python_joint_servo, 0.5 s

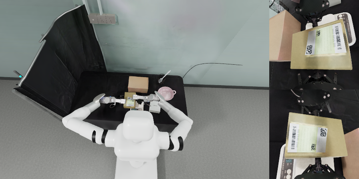R joints 49 34 -66 -91 7 28 43, 443 26 86, 21 61 -76, 96 2 28, 0. L joints -54 62 80 -98 -13 5 -28, 440 163 83, 39 -59 -71, -88 -3 -47, 0. Camera -150 8 1377, 49 3 -87, 9 -100 1
right.servo_j([0.860, 0.586, -1.145, -1.582, 0.126, 0.491, 0.753])
right.gripper.move(0.000)
left.servo_j([-0.935, 1.084, 1.402, -1.710, -0.222, 0.079, -0.486])
left.gripper.move(0.000)

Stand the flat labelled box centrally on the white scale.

right.servo_j([0.835, 0.712, -1.111, -1.565, 0.154, 0.367, 0.782])
left.servo_j([-0.952, 0.902, 1.413, -1.660, -0.201, 0.178, -0.475])
